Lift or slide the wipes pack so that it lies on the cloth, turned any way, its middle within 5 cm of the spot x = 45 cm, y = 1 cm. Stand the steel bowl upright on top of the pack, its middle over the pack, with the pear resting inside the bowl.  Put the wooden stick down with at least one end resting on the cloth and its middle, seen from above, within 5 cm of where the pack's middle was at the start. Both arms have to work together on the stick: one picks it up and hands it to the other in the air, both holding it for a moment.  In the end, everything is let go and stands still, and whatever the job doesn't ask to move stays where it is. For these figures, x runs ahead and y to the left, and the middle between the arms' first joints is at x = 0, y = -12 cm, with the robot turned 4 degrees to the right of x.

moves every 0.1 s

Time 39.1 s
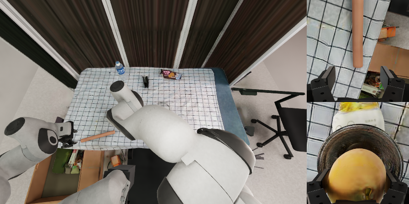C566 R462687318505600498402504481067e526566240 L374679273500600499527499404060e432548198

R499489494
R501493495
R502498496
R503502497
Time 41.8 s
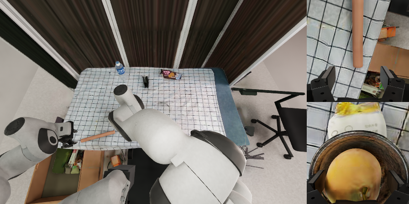C566 R462694316503600496402502481081e522568239 L374679273500600499527499404060e432548198

R497501502
R498500502
hold
hold
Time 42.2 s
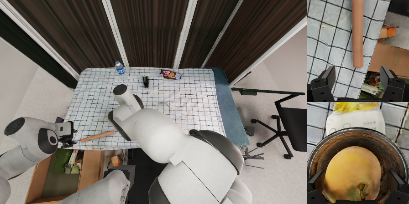C566 R461695317503600496402502481081e522568239 L374679273500600499527499404060e432548198

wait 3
R501486499
R501473499
R501456499e508484481
R502443497e512480476
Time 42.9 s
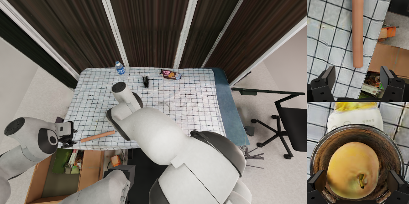C566 R461689318503600496402503481081e522567238 L374679273500600499527499404060e432548198

R502427495
R502417493
R504423493
R507434495
